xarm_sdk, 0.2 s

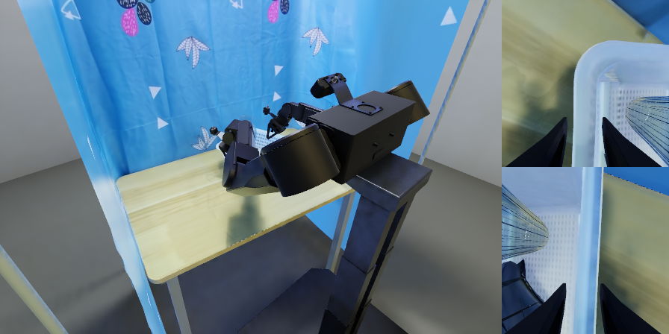R 581 -292 92, 35 35 -87, 31 -92 -24, 35. L 589 -43 88, 43 -11 -90, 31 -92 26, 35. Camera -283 568 739, 63 -53 -56, -65 -76 0
right.set_servo_cartesian([581.3, -291.8, 91.7, -164.4, -25.7, 11.8])
right.set_gripper_position(295)
left.set_servo_cartesian([588.9, -42.7, 88.3, 164.0, -21.3, 24.7])
left.set_gripper_position(297)

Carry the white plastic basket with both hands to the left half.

right.set_servo_cartesian([581.6, -292.3, 91.0, -164.1, -25.3, 11.6])
right.set_gripper_position(0)
left.set_servo_cartesian([589.1, -42.6, 88.5, 164.0, -21.3, 24.6])
left.set_gripper_position(0)
